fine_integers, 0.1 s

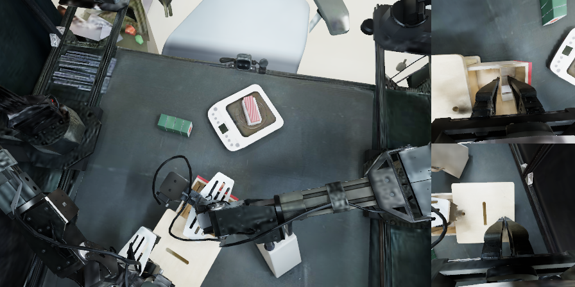R 291 -111 121, 16 44 -88, 93 -36 -1, 0. L 123 -42 59, -22 -22 -95, -92 36 13, 16. Camera 178 -6 745, -29 -4 -96, -16 99 0
29095,-11141,12065,-23156,-15803,-5696,0,12330,-4198,5897,16218,-23203,804,1596

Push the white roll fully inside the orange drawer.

29102,-11155,11748,-23172,-15864,-5549,0,13107,-3133,5467,16375,-23373,476,1614
